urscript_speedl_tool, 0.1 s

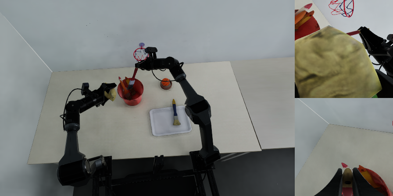R -67 769 624, -80 49 36, 60 59 53, 12. L -204 754 443, 60 43 68, 42 -89 19, 85. Camera 1071, -2 88 47, 100 2 0

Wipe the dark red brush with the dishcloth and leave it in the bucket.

speedl(in_tool([-0.052, -0.037, 0.062, -0.59, -0.07, -0.75]), a=5) # right
rq_move(255) # right
speedl(in_tool([-0.021, 0.009, -0.017, 0.04, 0.05, -0.06]), a=5) # left
rq_move(75) # left
